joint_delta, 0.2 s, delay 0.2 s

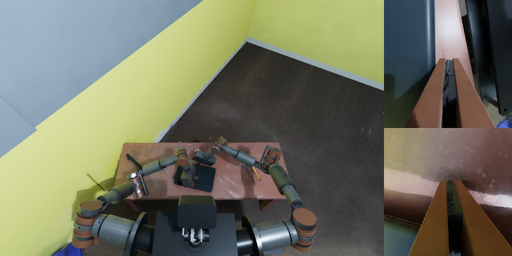R joints -29 82 17 -55 67 60 66, 510 -27 21, 13 35 -93, -18 -91 -37, 0. L joints -126 -98 146 -84 -51 99 20, 324 13 81, -35 -23 -91, -93 20 30, 0. Camera -129 12 1384, 57 1 -82, 3 -100 1

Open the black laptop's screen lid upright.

R510496507501519513483500 L499502500464498519470500
